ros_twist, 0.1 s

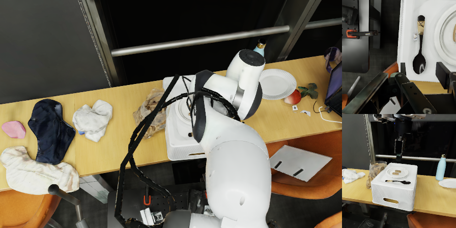R 500 -138 328, -2 11 -99, 99 14 0, 48. Camera 82 55 1188, 46 -2 -89, -5 -100 0

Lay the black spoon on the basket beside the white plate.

twist: {linear: {x: 0.000, y: 0.000, z: 0.000}, angular: {x: 0.00, y: 0.00, z: 0.00}}
gripper: {position: 0.048}
